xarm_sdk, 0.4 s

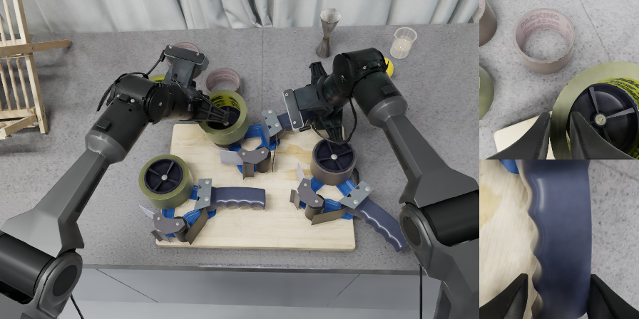R 457 -116 59, 28 19 -94, 92 23 32, 41. L 439 110 122, 53 -23 -82, -39 -92 0, 14. Camera -3 -19 722, 47 7 -88, 3 -100 -7
right.set_servo_cartesian([457.0, -115.7, 59.0, 161.5, -6.3, 106.2])
right.set_gripper_position(350)
left.set_servo_cartesian([438.9, 110.4, 122.4, 179.7, -35.2, -22.5])
left.set_gripper_position(118)

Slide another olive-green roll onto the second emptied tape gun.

right.set_servo_cartesian([456.9, -115.6, 59.1, 161.6, -6.3, 106.1])
right.set_gripper_position(211)
left.set_servo_cartesian([440.8, 109.2, 113.3, 179.6, -33.9, -22.4])
left.set_gripper_position(0)
